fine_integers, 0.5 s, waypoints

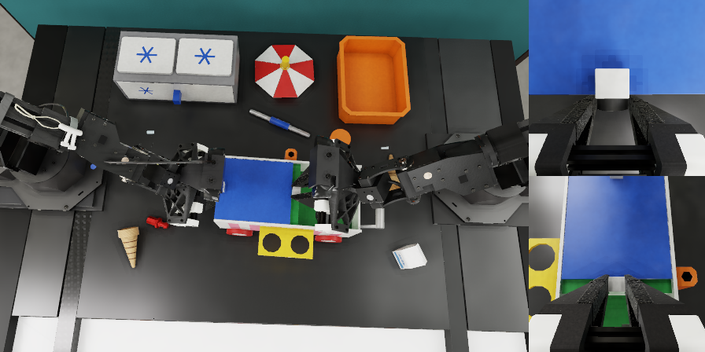R -74 -49 145, 4 70 -71, 100 -5 1, 16. L -67 114 63, -3 -50 -87, -100 5 0, 30. Camera -219 13 791, 26 0 -97, 3 -100 1
-7437,-4895,14519,-18141,-17266,-7547,1587,-6678,11376,6326,18710,-19744,4950,2996

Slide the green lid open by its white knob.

-7248,-4489,14119,-18137,-17117,-7443,3430,-6478,11381,5926,18813,-19772,5064,4958
